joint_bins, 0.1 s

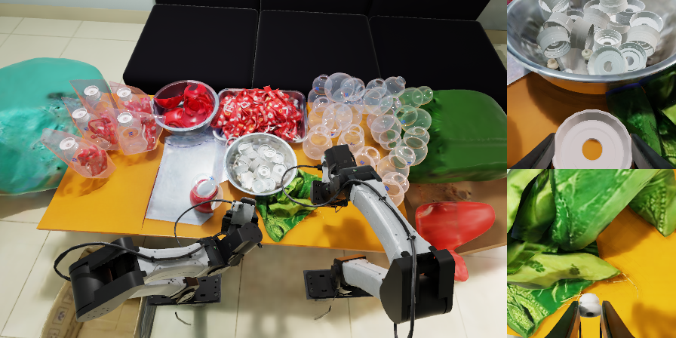R joints 8 68 48 -56 -7 14, 226 -175 99, 23 17 -96, -6 -98 -18, 15. L joints -66 64 12 13 -44 -27, 210 47 70, 86 -23 -45, -27 -96 -3, 48. Camera -121 43 889, 50 -3 -86, -4 -100 1

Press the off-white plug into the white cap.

137 141 141 120 126 146 22 130 128 127 132 135 134 108
